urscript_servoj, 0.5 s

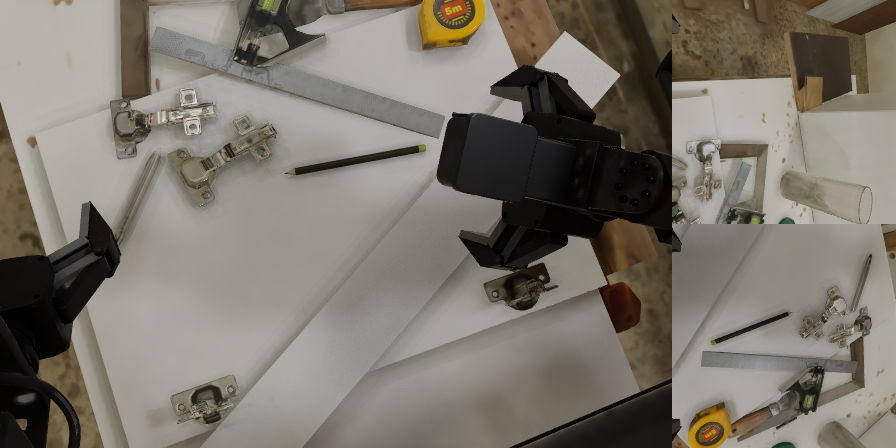R joints -16 -50 26 -151 -86 89 -41, 281 -124 170, 44 31 -84, 83 -51 25, 107. L joints 22 12 10 -161 23 80 5, 353 225 199, 80 -11 -59, -15 -99 -2, 107. Camera 161 39 818, 17 -6 -98, -34 -94 0
servoj([-0.2878, -0.8697, 0.4479, -2.6268, -1.4939, 1.5579, -0.7189]) # right
rq_move(0) # right
servoj([0.3848, 0.2156, 0.1766, -2.8147, 0.3959, 1.3977, 0.0802]) # left
rq_move(0) # left

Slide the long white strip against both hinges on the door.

servoj([-0.8732, -0.8067, 1.0913, -2.4716, -1.6847, 1.5599, -0.7978]) # right
